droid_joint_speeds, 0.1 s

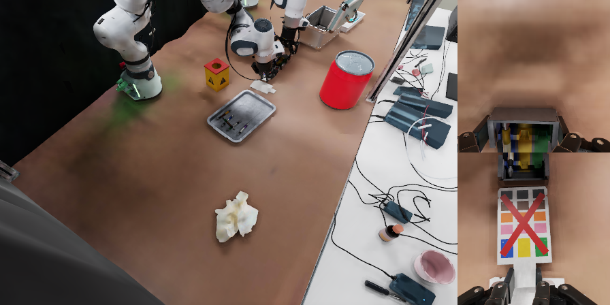R joints 3 34 30 -126 -1 164 -62, 469 -153 28, 0 32 -95, 100 1 0, 28. L joints -47 38 3 -109 -16 151 -121, 466 82 13, 0 -13 -99, 100 2 0, 77. Camera 841 -1129 868, -29 48 -83, 86 52 0

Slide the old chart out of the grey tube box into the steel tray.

[0.00, 0.02, 0.00, 0.01, 0.01, 0.01, -0.01, 1.00, 0.00, 0.00, 0.00, 0.00, 0.00, 0.00, 0.00, 0.58]
